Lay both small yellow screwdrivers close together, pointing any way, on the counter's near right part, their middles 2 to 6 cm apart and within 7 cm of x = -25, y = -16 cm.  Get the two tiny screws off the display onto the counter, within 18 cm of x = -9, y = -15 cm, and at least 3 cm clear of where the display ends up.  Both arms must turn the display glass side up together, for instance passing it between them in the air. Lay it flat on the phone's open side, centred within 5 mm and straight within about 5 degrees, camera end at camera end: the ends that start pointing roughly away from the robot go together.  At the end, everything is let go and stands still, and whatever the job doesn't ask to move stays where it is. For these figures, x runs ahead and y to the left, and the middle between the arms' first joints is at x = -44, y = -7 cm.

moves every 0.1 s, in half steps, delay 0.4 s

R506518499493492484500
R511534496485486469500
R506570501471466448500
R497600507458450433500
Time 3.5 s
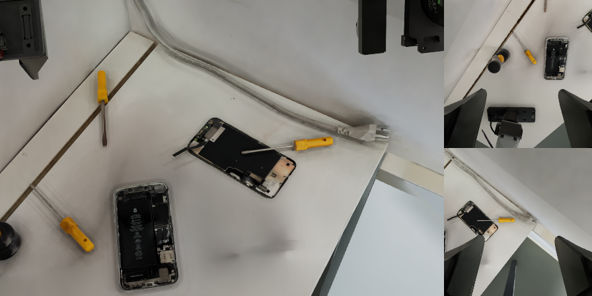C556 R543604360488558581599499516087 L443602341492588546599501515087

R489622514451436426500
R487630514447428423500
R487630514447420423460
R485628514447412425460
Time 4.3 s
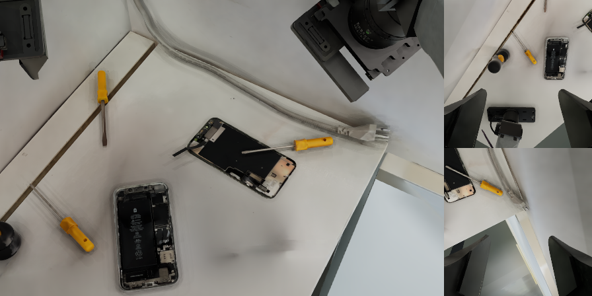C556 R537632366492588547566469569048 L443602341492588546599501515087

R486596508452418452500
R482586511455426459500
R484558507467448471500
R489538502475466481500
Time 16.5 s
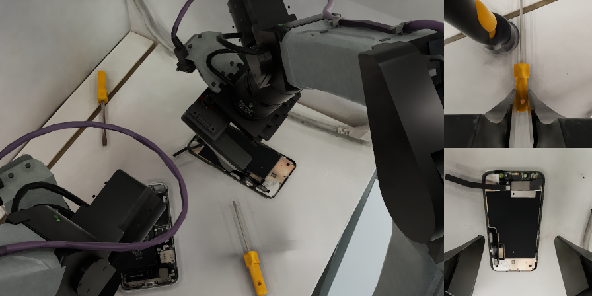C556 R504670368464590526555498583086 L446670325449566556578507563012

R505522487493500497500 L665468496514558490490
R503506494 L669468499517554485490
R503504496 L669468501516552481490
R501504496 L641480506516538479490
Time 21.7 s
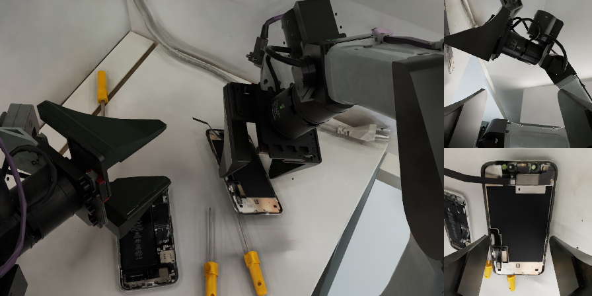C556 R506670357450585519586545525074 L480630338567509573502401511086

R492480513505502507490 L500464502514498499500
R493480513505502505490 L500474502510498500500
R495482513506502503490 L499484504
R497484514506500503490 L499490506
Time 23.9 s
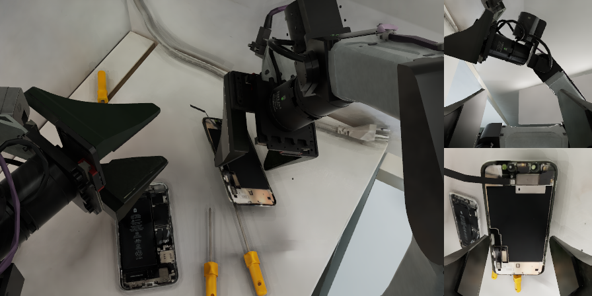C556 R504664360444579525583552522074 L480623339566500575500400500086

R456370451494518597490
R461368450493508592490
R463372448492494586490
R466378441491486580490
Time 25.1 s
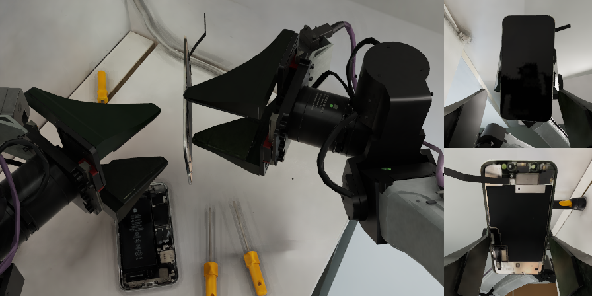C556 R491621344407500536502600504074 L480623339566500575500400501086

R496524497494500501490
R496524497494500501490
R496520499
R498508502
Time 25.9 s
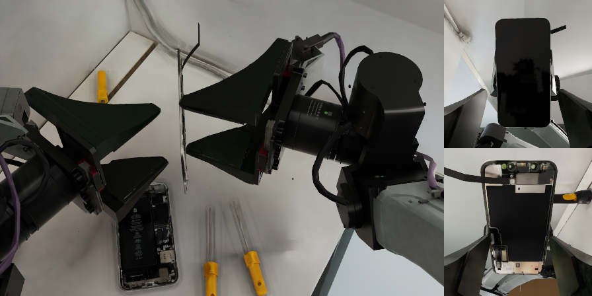C556 R490624342406500534500600500074 L480623339566500575500400501086

hold
hold
hold
L500500498498502500500
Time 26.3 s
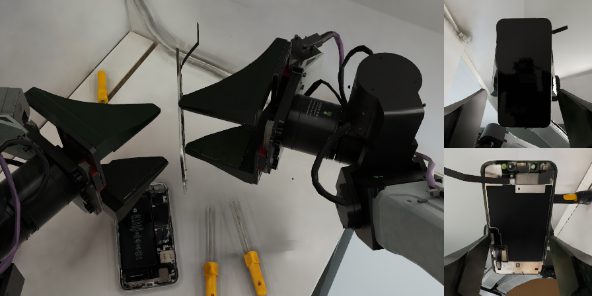C556 R490624343406500534500600501074 L480623339566500575500400500086

L502500498
L509500494498504498500
L514498490498506498500
L521496486498508498500
L523496484498510498500
L523498486498510498500
L521500488498508498500
L514500490498506498500
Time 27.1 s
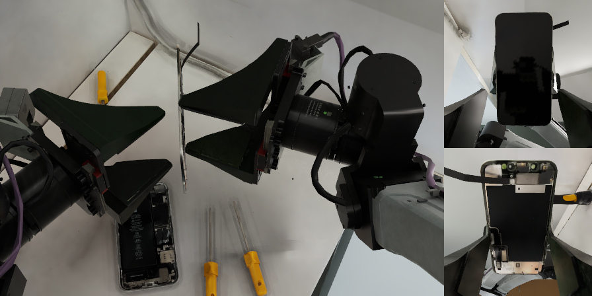C556 R490624343406500534500600500074 L482623337569500573500400500086

L509500494
hold
hold
hold
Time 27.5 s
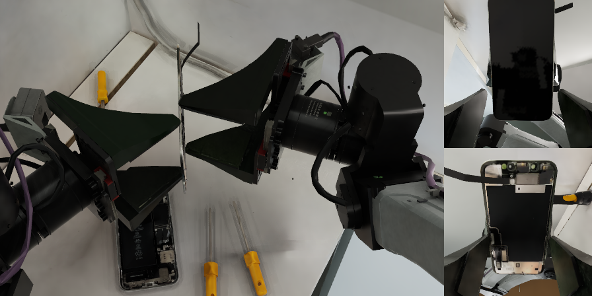C556 R490624343406500534500600500074 L486623335573500569500400500086

hold
L500500500498500498479
L500500500498500498479
L500500500498500498487
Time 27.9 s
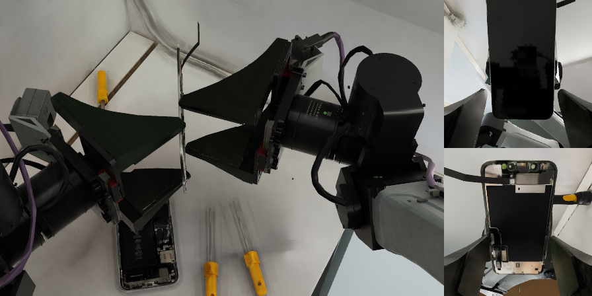C556 R490624343406500534500600500074 L486623335573500568500400500086

L500500500498500498491
L500500500498500498491
L500502500498500498492
hold
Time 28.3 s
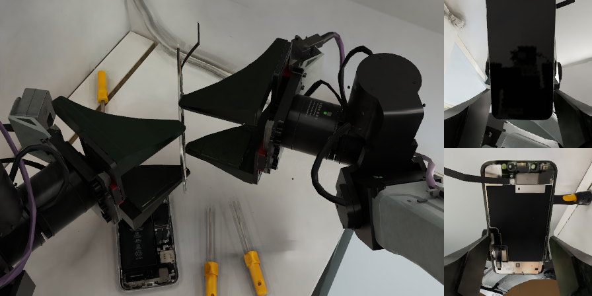C556 R490624343406500534500600501074 L486623335573500568499400500074

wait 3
R500500500498500500514
R500500500498500500514
R500500500500500500511
hold
hold
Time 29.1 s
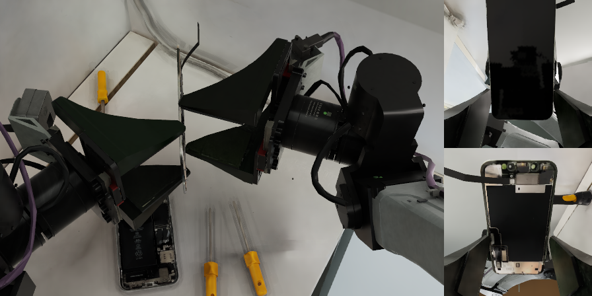C556 R490624343406500534500600500076 L486623335573499568498400501074

hold
hold
R502500500500502500500
R513502508498508500500 L497522504494496509490
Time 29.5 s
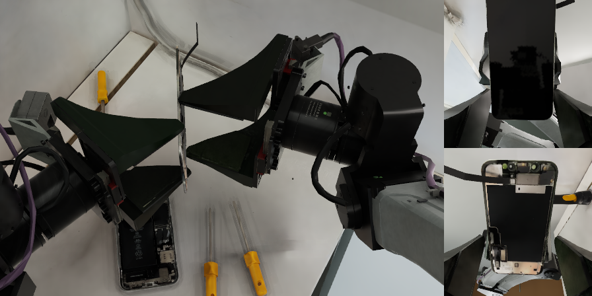C556 R490624343406500534500600500086 L486622335573499569497400502074

R523504517496512499500 L495542507485492514490
R548504527496522499500 L489574504469486527490
R568502537498532500500 L486598497456480539490
R582498540502538500500 L478608486453478558490
R585496536504540499500 L471608480452476574490
R566496527502532498500 L468596478456482592490
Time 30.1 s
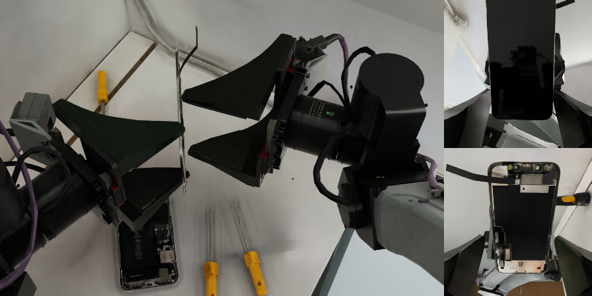C556 R493625345408501539501600498086 L486627335571506570502400506074

R548496517502522498500 L462592473460486606490
R523500508500510500500 L464580477469496612490
R513502505 L463574481474502615490
R504502499 L462568485482508617490
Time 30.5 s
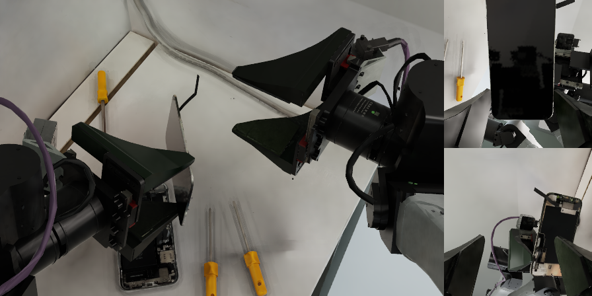C556 R507624352419501559500600499086 L485640333558539571529408527074

L463554489491514616490
L474540495498520609490
L482532501505526605490
L489534496502526588490
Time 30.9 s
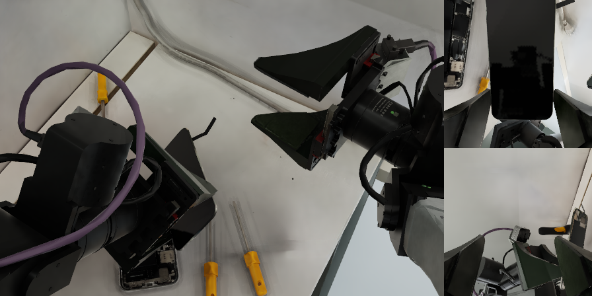C556 R510624353422501562500600499086 L488651330532572561573440533074

L492536490501526571490
L479530494499516549490
L468522496500508533490
L462510499500500522490
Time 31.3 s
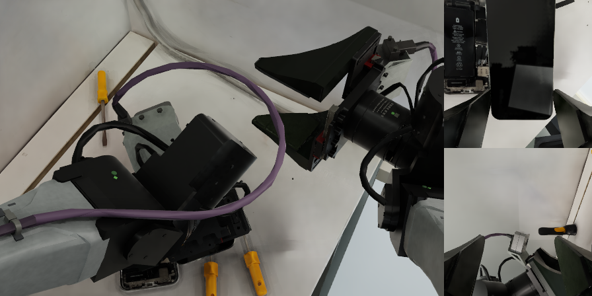C556 R510624353422501563500600499086 L492659329505581558597481518074

L458508496499498518490
L460510495499496516490
L465508493497496516490
L470502496500496512490
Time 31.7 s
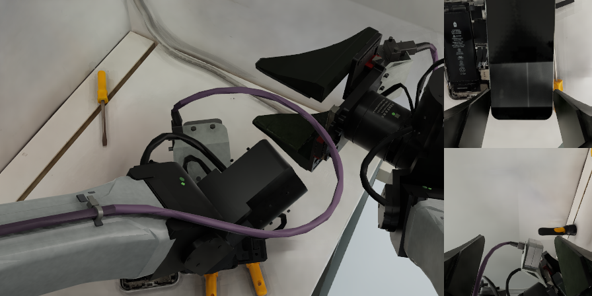C556 R510624353422501563500600499086 L493664328497582558599496510074

L472500497500496512490
L472500497500496512490
L472502497500496512490
L474502497498496512490
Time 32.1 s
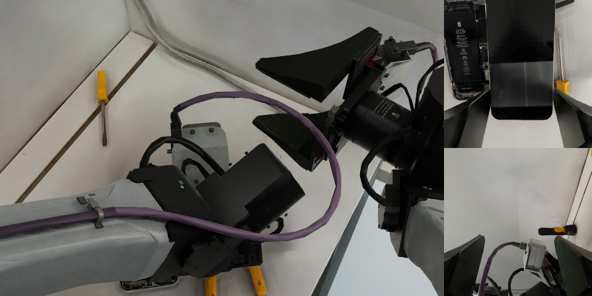C556 R510624353422501563500600499086 L491665327496582557599498510074

L477502494498498510490
L481502494497498507490
L487502495
L492502499
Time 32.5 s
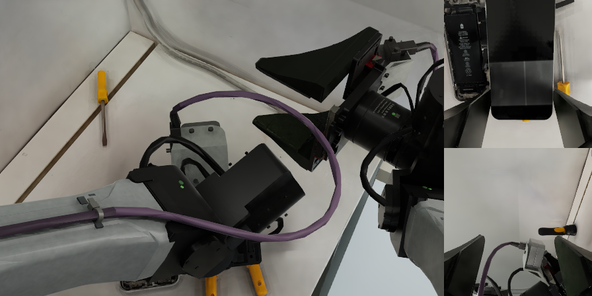C556 R510624353422501563500600499086 L491665328494581559599499511074

hold
hold
hold
hold
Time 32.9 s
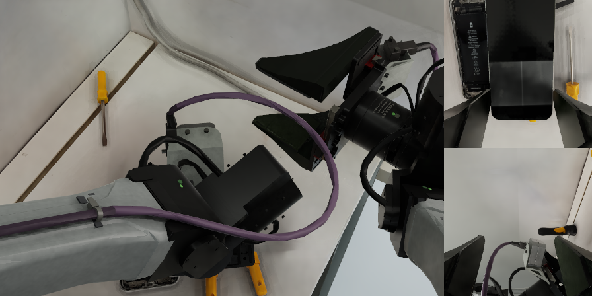C556 R510624353422501563500600499086 L488665327491581558599503511074

L499500504502502498490
L499500506505504497490
L480504507507504495490
L470502511510504492490
L461502513512502490490
L465502514512502488490
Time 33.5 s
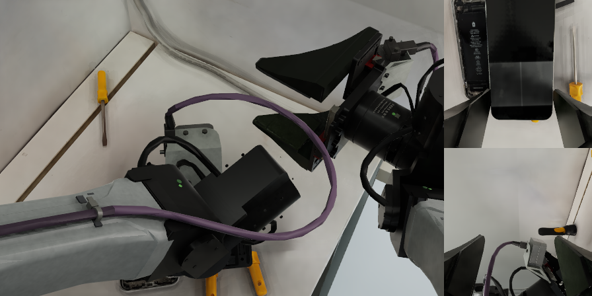C556 R510624353422501563500600499086 L487666327489582557599505511074

L479506512510502488490
L490508512508502487490
L502510513506502489490
L508512510504502491490
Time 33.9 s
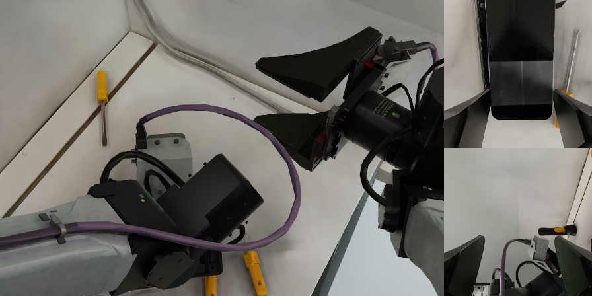C556 R510624353422501563500600499086 L477669326488580558599506513074

L513508507504502491490
L515506507502502490490
L515502505502502490490
L515502505501502492490
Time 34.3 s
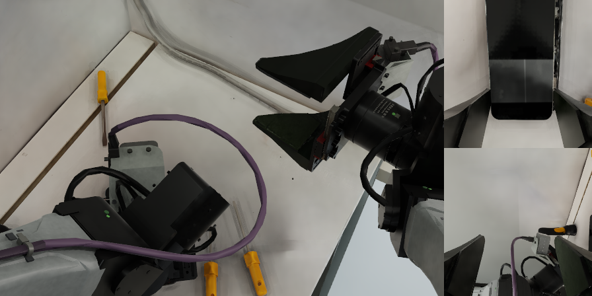C556 R510624353422501563500600499086 L471671326487580559599506514074

L518500503501504492490
L516500503501504492490
L516500503501504492490
L516500503501504492490
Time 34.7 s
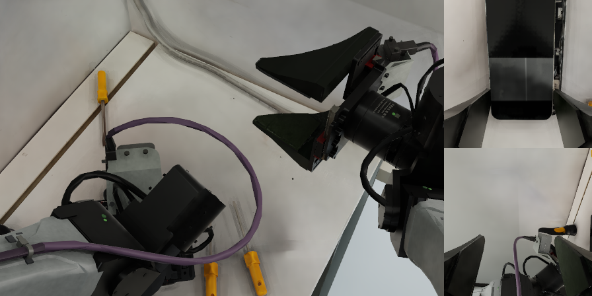C556 R510624353422501563500600499086 L471672327487579560599505515074

L516500503499502494490
L514500501499502494490
L510500500
L510498502
L506500501
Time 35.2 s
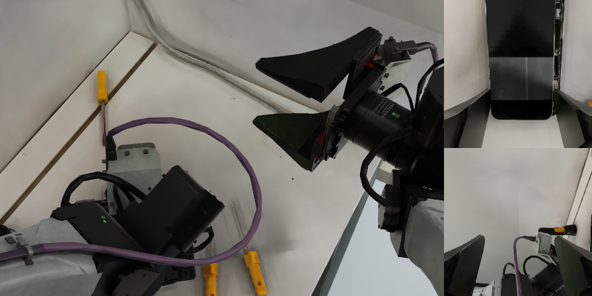C556 R510624353422501563500600499086 L472672327488579560599504514074

hold
hold
hold
hold
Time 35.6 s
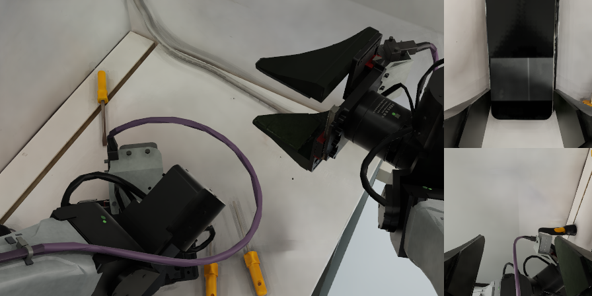C556 R510624353422501563500600499086 L473672327490579560599502514074

hold
L502498502
L506498501
L510498502
L509498504
L509498504
L508498501
L508498501
L506498501
L506498503
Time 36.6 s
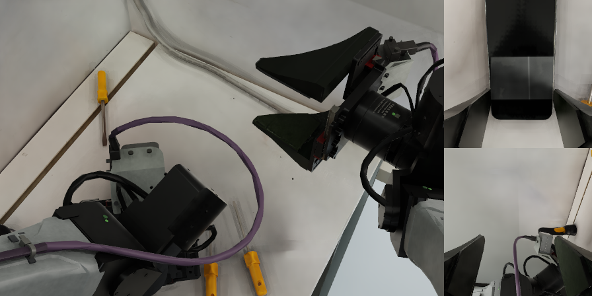C556 R510624353422501563500600499086 L473673327490580560599502513074

L502498502
L502496502
L500496500
hold
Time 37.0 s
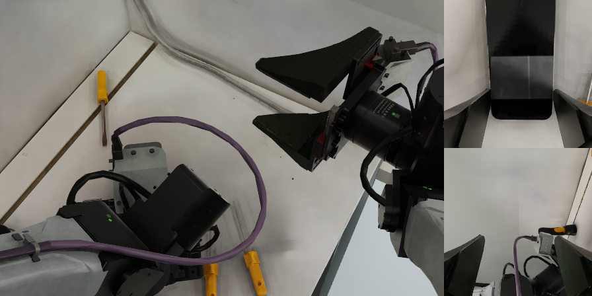C556 R510624353422501563500600499086 L474673327490580560599502513074

hold
L496498501
L496498501
L496498501
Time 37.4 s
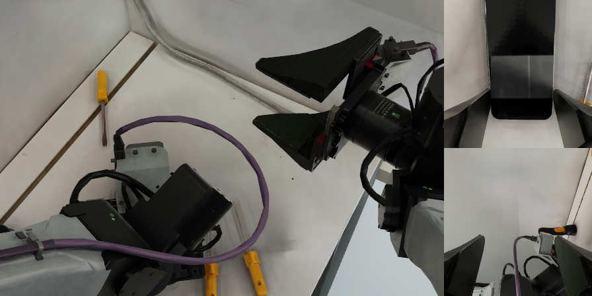C556 R510624353422501563500600499086 L475673327491580560599501513074

L496498501
hold
hold
hold
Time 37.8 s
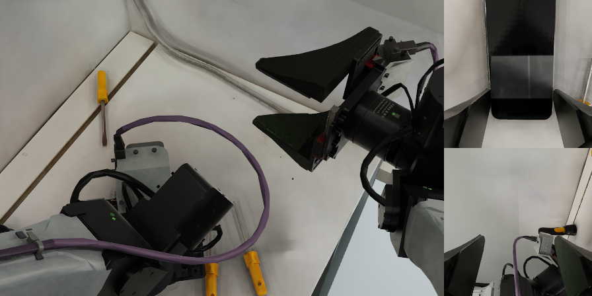C556 R510624353422501563500600499086 L475673327491580560599502513074

L495498503
L495498503
L495498503
L493498503502498500490
L495498503
L496500501
L496500501
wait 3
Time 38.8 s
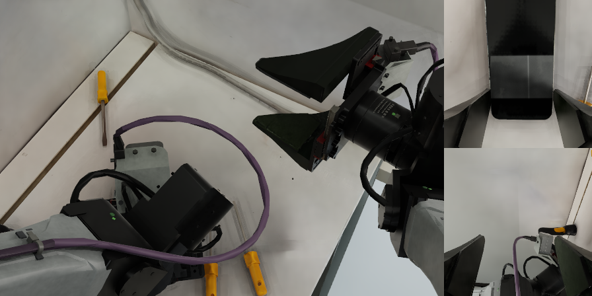C556 R510624353422501563500600499086 L474672327490579560599502514074

hold
hold
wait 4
L498502498498500500514
L498502498498500500513
